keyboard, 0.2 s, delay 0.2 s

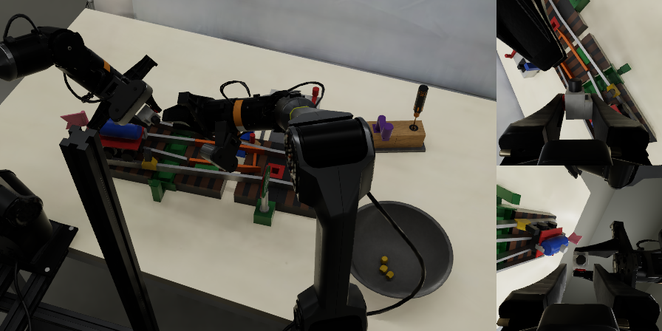R -133 743 702, -89 36 26, -43 -86 -27, 31. L -187 757 731, 51 85 15, -65 50 -58, 31. Camera 960, 0 78 63, 100 0 0

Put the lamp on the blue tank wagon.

R> a6 f3 w1 L> x31
